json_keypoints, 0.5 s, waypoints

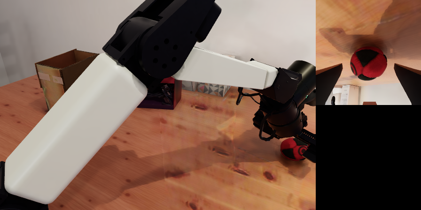R 514 -302 32, 52 -31 -80, 51 86 0, 87. Camera -57 -273 394, 75 46 -47, 52 -85 0
{"arm": {"points": [452.4, -265.1, 127.9, 487.3, -348.0, 32.1, 541.6, -255.7, 31.9]}}

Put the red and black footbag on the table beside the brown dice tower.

{"arm": {"points": [462.1, -270.2, 115.9, 498.1, -351.7, 20.2, 550.6, -262.2, 20.0]}}
